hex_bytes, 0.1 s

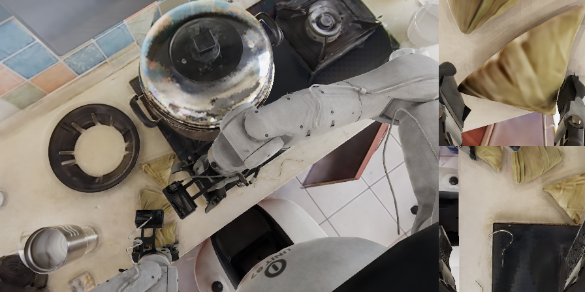R -65 705 30, -50 78 -37, -59 0 81, 116. L -170 851 -114, -16 97 20, 99 15 3, 91. Camera 870, 0 98 19, 100 0 0

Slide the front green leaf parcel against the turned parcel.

80080080080080080006A8008008008027F1805553
